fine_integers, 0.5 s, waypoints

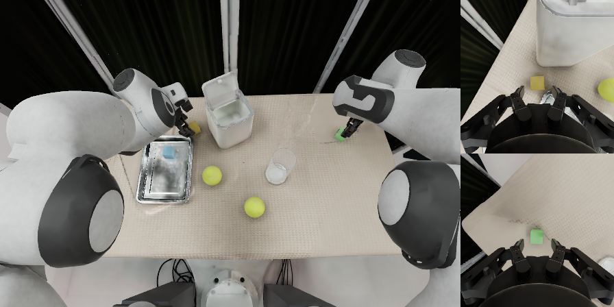R 629 -413 79, 0 0 -100, -84 54 0, 64. L 637 161 60, 15 -31 -94, -88 -47 2, 64. Camera 194 -11 853, 39 2 -92, 2 -100 -1
62896,-41342,7898,15005,-27590,-22,6370,63738,16068,6020,24986,-14997,4310,6385

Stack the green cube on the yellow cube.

62897,-41342,7898,15016,-27572,-2,6400,64254,14788,2779,25457,-14367,4604,6408
